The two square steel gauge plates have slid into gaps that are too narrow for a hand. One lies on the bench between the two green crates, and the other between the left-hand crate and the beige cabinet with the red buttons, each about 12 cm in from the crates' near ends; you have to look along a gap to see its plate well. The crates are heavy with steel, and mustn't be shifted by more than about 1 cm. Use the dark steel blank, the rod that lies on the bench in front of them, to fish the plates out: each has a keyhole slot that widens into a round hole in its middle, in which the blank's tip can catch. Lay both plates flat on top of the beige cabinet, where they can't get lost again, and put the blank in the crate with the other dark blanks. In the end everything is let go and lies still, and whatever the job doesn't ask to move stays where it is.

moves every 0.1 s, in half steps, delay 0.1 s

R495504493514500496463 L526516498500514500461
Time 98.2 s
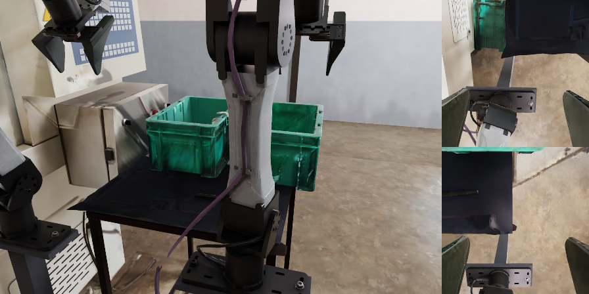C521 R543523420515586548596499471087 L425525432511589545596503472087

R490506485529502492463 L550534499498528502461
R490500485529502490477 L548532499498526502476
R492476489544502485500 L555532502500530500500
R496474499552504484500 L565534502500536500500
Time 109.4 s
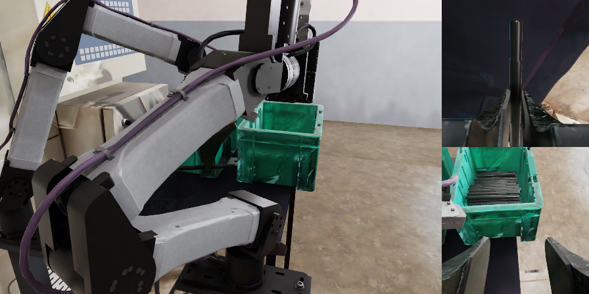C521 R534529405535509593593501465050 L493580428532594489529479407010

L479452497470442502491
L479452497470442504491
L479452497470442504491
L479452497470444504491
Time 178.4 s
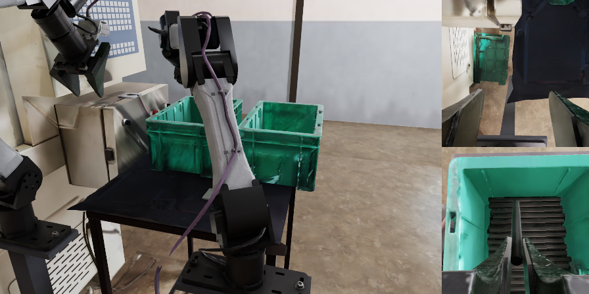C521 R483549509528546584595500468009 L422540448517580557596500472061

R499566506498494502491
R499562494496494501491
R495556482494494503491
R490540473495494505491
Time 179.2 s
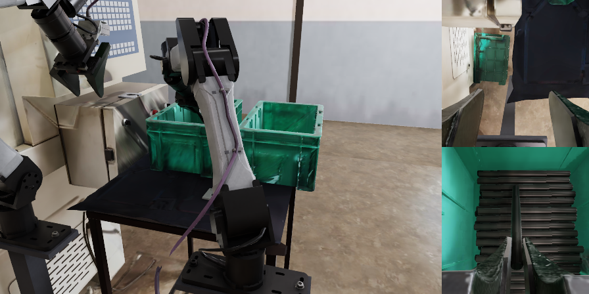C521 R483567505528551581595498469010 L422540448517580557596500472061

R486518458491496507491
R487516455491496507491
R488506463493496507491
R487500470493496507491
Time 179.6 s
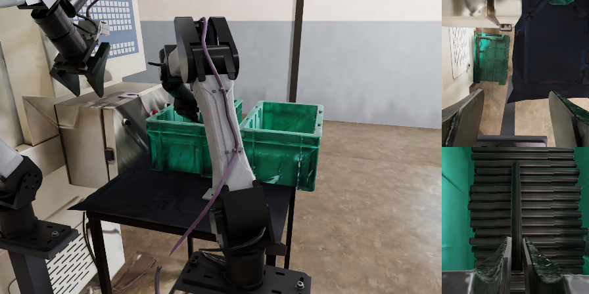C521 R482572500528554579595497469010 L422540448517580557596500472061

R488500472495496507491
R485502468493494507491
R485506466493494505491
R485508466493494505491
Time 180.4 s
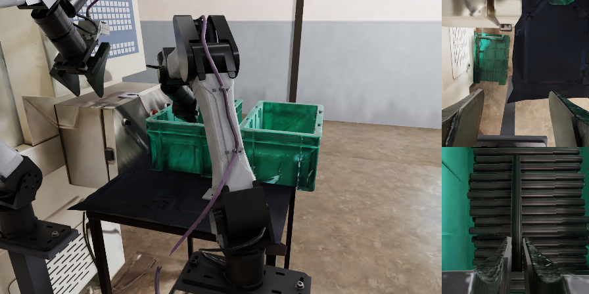C521 R481574498527555579595498468009 L422540448517580557596500472061

R490508471490494503491
R490506473490494503491
R490506473490494503491
R491506477490494503491
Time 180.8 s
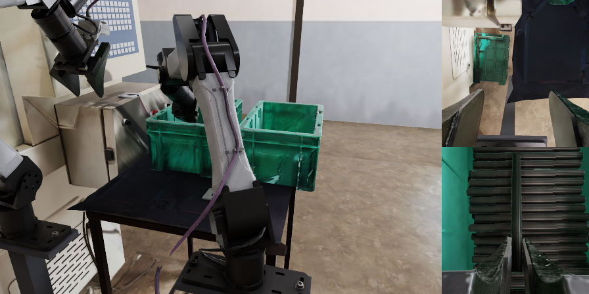C521 R481574497527556579595498468009 L422540448517580557596500472061

R491506481492496503491
R496506488494496501491
R497508492
R497508496
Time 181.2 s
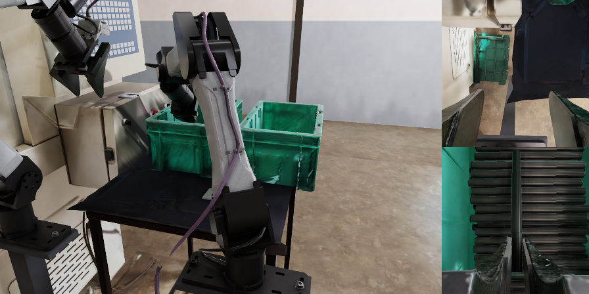C521 R480574495526557578595499470009 L422540448517580557596500472061

R499506496
R500506498
R500504498
hold
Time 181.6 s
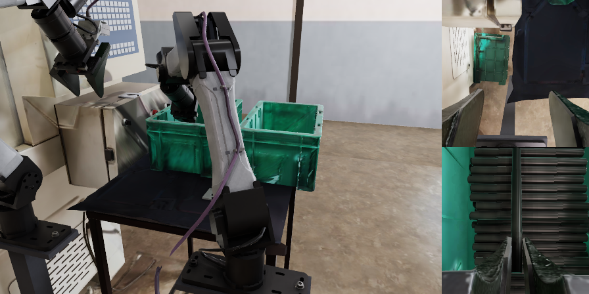C521 R480574494525558577595499470009 L422540448517580557596500472061

hold
hold
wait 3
R500498502500500500523 L500500500500500500513
R500498502500500500523 L500500500500500500513
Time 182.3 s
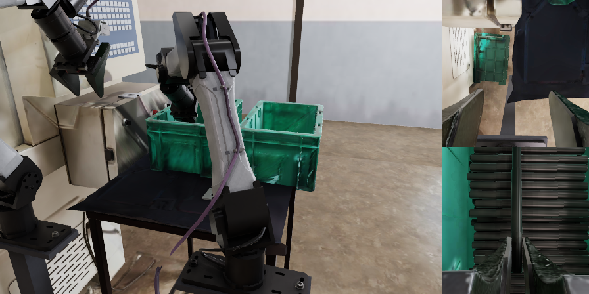C521 R479575493524559577596498471011 L422540448517580557596500472063

R501496504502502500519 L500500500500500500509
R503492510506502501500
R506490511506504501500
R506490511506504501500
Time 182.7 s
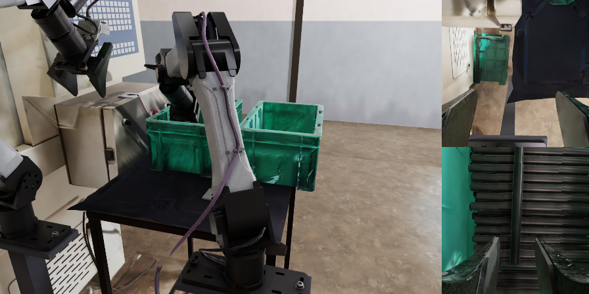C521 R479576492524561576596498472031 L422540448517580557596500472074

R504490512506504501500
R504490512506504501500
R504490512506502501500
R503460504506502501500
R501434492
R500410484
R502388473
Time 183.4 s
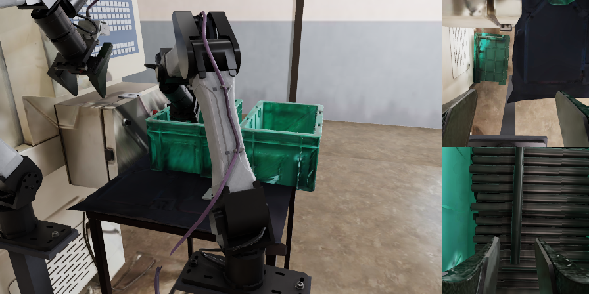C521 R479574492523561576596498472031 L422540448517580557596500472074

R503376465
R504390457
R512406448
R521418440493502497500
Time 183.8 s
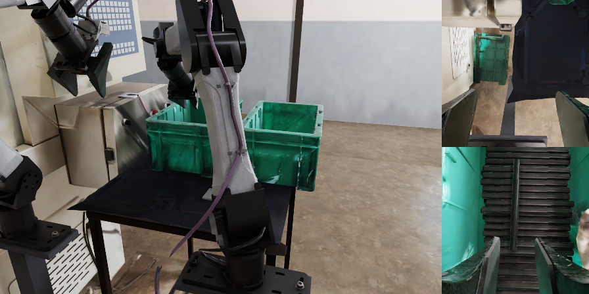C521 R479557490523557579596501472031 L422540448517580557596500472074

R523430440493504497500
R535432438496504499500
R547434436
R549446438
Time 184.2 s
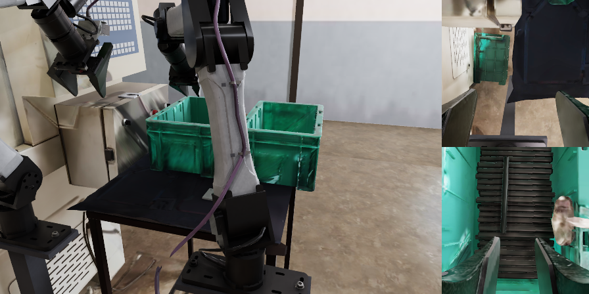C521 R482546482523557579596500472031 L422540448517580557596500472074

R563468436493504497500 L527512494
R575492436489504496500 L553524488498502502500
R578506438485502496500 L567530486
R576504438487498496500 L566530496502494500500
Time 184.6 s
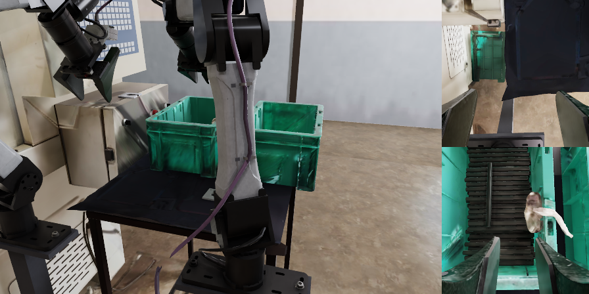C521 R491537475526555580595502468031 L427543444519582554594500466074

R574500438490496498500 L565532502504490499500
R569498437490494498500 L567532504504488497500
R570496441490494500500 L571530503504488497500
R568500441490494500500 L574528505504488497500
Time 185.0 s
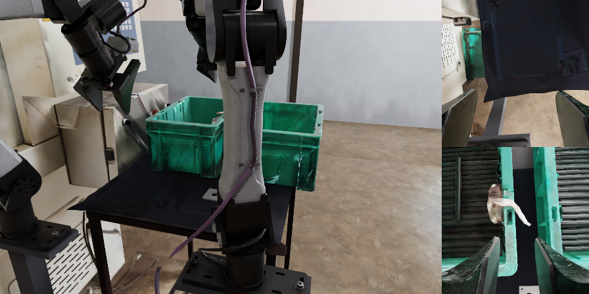C521 R504535466528555578594501465031 L439549440519583552593501463074

R566506442490494498500 L572528505504488497500
R566510440488492498500 L571530503504488497500
R566510442488492500500 L573532503506488497500
R564512444490492500500 L573532501506490497500
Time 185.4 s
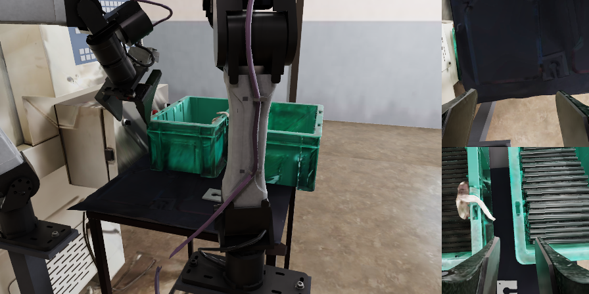C521 R516532459530555578593501463031 L451555438519584551593501463074

R565514446490492500500 L573534501506490497500
R563518448490490500500 L573536503504490497500
R562516452490490501500 L573536503503490495500
R562518452490490501500 L576536505505492495500
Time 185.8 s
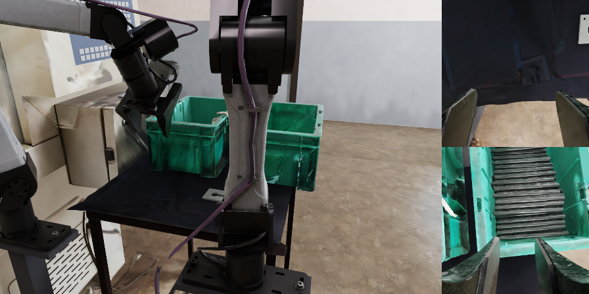C521 R530531451533555576592500460031 L462562435518585549593502462074

R560516453490490503500 L580532506507492493500
R558518453490488503500 L580530508509492493500
R529518465492488503500 L582534510509490493500
R501520480492486503500 L586534509509490491500
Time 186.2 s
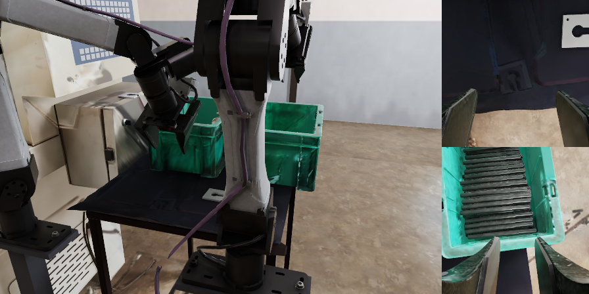C521 R543531444535556575591500458031 L471571432517586548592504462074

R482518491492484503500 L582534510509490491500
R483516494492486503500 L578540510509492491500
R483516494492488503500 L572542511509492491500
R485516492495490505500 L569540512509492493500
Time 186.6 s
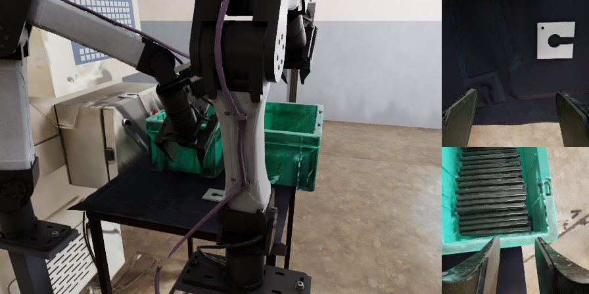C521 R544531443533556576592499461031 L482579431517586549593503463074

R487514494495494505500 L555524514507492493500
R491510495496496503500 L545518516509492493500
R495504497 L537518517507492493500
L533522515507494495500
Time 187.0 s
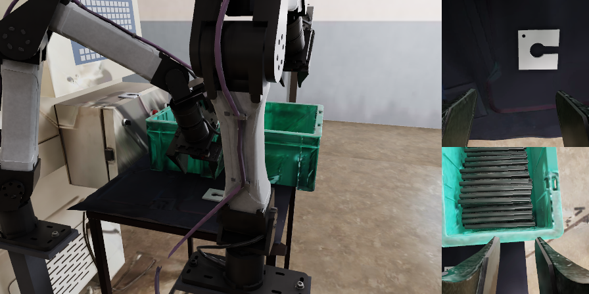C521 R542533443529559575593500464031 L488585430517585549593502464074

L530524514507494495500
L526520514507496495500
L524518513506496497500
L518520511506496499500
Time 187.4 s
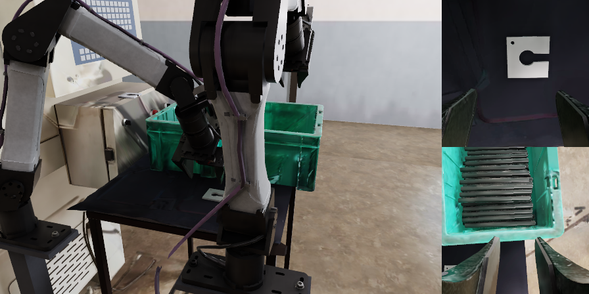C521 R542533443529559575593500464031 L491588430519585550593501464074

L516524510504494501500
L516522510506494499500
L514518512506494499500
L512510512506496499500
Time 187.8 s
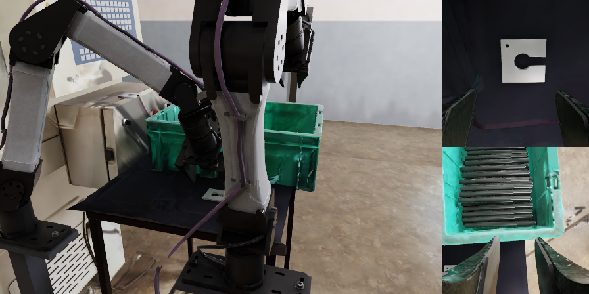C521 R542533443529559575593500464031 L492591430519585550593501464074

L508508511506496501500
L506508511504496501500
L504508512504496501500
L504508512504496501500
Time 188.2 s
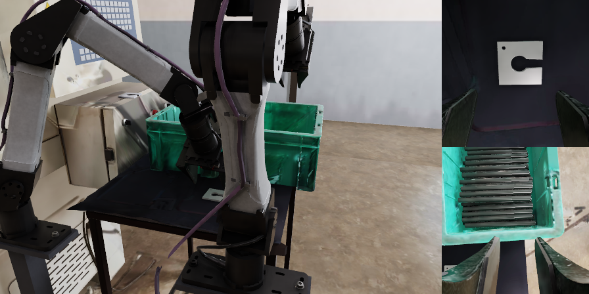C521 R542533443529559575593500464031 L493591431519584550593500464074

L503506510504496501500
L505500509
L507494507
L507494505
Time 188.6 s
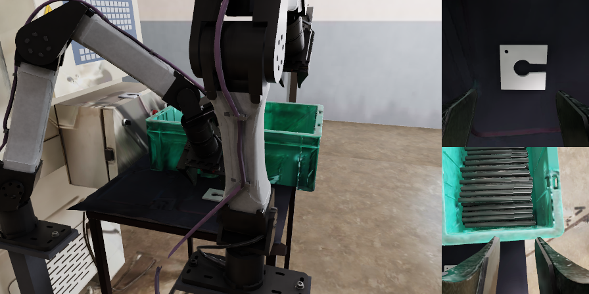C521 R542533443529559575593500464031 L493593431517584552594502465074

L504496501
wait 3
L496506499
L493512497
L491516497
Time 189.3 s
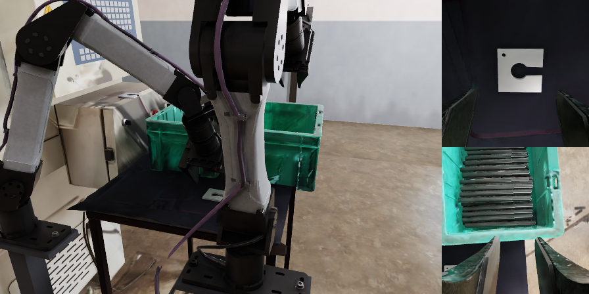C521 R542533443529559575593500464031 L494592432518583552594501466074

L489522496
L483528494
L481530495
L481532495
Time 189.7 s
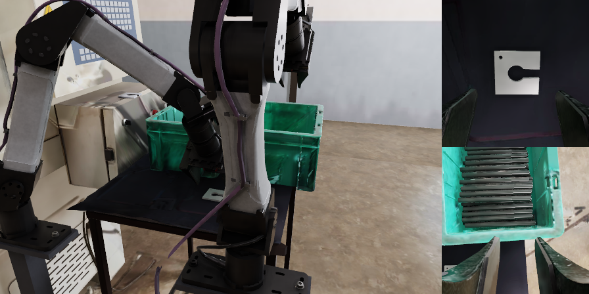C521 R542533443529559575593500464031 L494593432519583553594500466074

L483532494
L485530494
L485532494
L485532494
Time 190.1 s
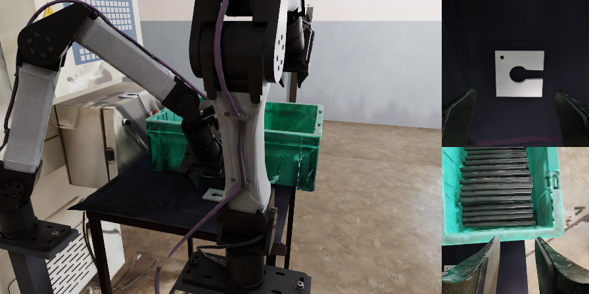C521 R542533443529559575593500464031 L494595432519583553594500466074

L485530494
L483530494
L485530494
L485530494
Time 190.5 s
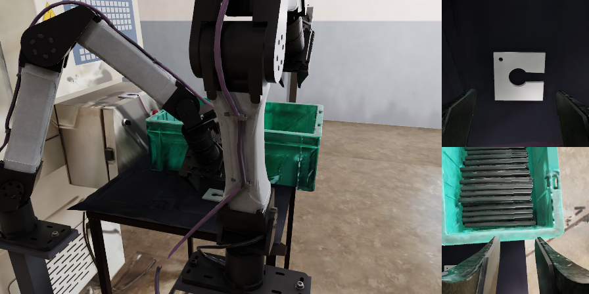C521 R542533443529559575593500464031 L494598432519583553594500466074

L485532494
L485532494
L483530494
L483524494
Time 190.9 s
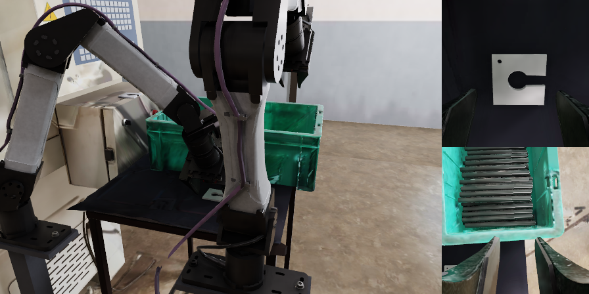C521 R542533443529559575593500464031 L494600432519583553594500466074

L483520494
L485516494
L483518494
L483518492
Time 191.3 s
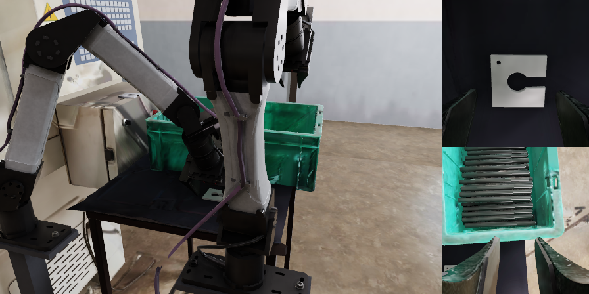C521 R542533443529559575593500464031 L494601432520582553594499466074

L483518492
L500500500500500500500
hold
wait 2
L500500500500500500460
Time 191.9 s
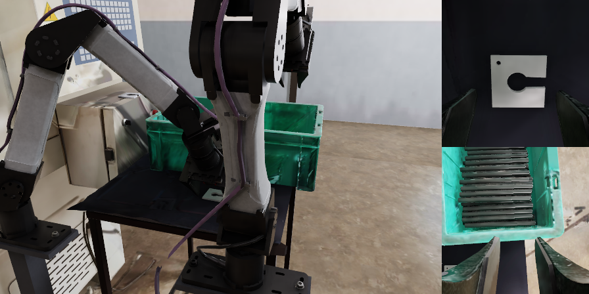C521 R542533443529559575593500464031 L494601432520582554594500466074

L500500498500500500460
L500500498500500500460
L500502500498500500460
L498500500498500500460
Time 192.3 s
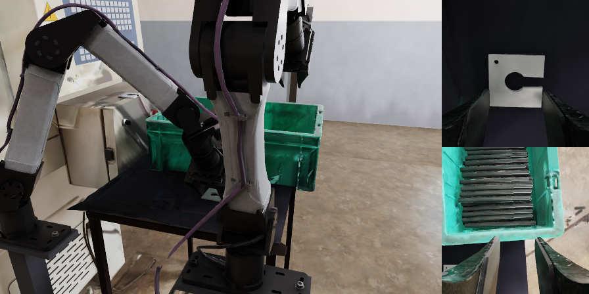C521 R542533443529559575593500464031 L494601432520582554594500466049

L500500498500500500460
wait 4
L490460500
L481418497
L464384499
L454352501
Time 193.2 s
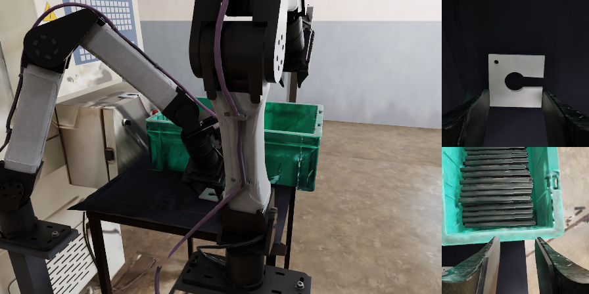C521 R542533443529559575593500464031 L492599431517583553594502466049

L440344505501500494490
L419358510
L402374509498500502490
L394382506
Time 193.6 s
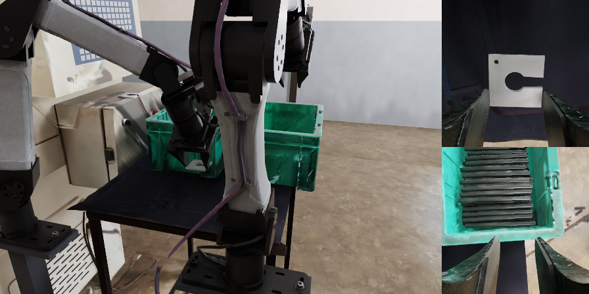C521 R542533443529559575593500464031 L483578432519582555595498469049

L391386502499504506490
L391386500499504504490
L391386502499506504490
L392384506501506504490
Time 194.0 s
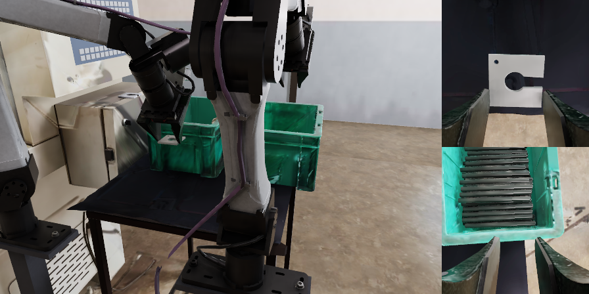C521 R542533443529559575593500464031 L468563434517582554596499472049

L391396516501508504490
L390408525501508506490
L402432533499510506490
L417444539501512506490
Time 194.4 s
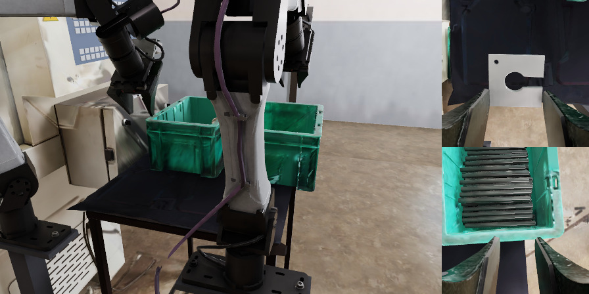C521 R542533443529559575593500464031 L452549440514582555597500476049

L433454538502516502490
L442456543504516499490
L447454550508516497490
L452452558512516496490
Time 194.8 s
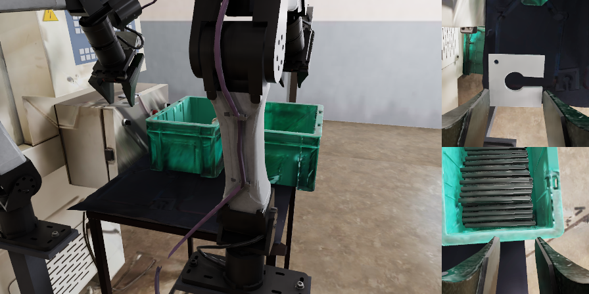C521 R542533443529559575593500464031 L439546448510584553597503478049

L457458563512518496490
L464466572512518498490
L478472570512518496490
L489482572512516496490
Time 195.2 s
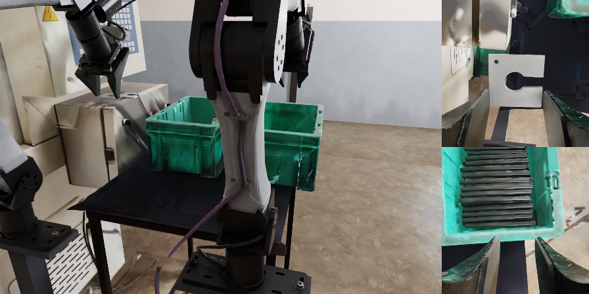C521 R542533443529559575593500464031 L428544457508584553598504478049

L495486572512516496490
L499484571512514496490
L504478556514514496490
L507476547516512496490
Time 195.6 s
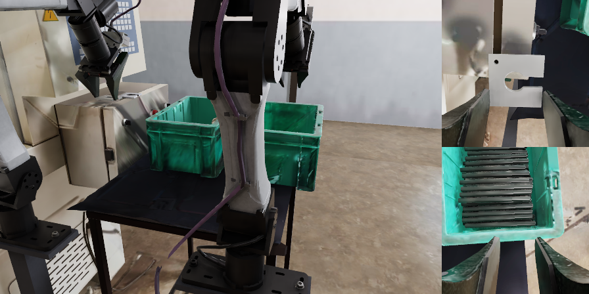C521 R542533443529559575593500464031 L425547466507586550597506477049

L507476544515512494490
L505478546513510494490
L507480545513508494490
L508478541514508496490
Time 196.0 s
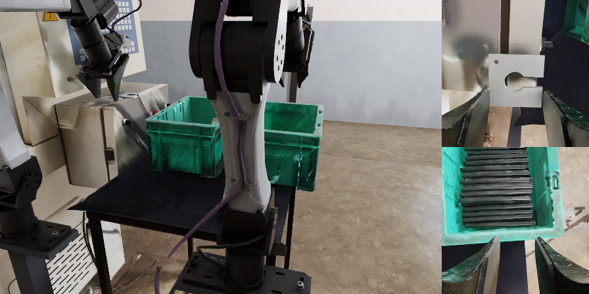C521 R542533443529559575593500464031 L424548470507586550597506476049

L510476537514508496490
L508474537513508494490
L506474538513508494490
L505474536513508494490
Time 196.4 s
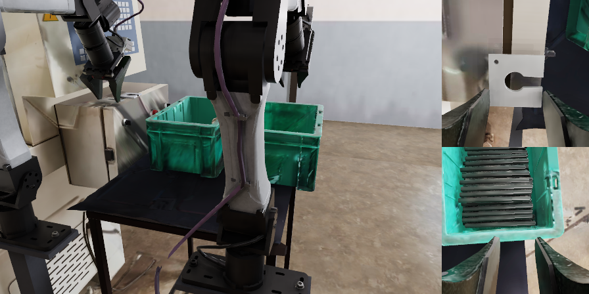C521 R542533443529559575593500464031 L424550472507587549597506476049

L508472529516508496490
L510470525515508494490
L509470523515508494490
L509470521514508496490
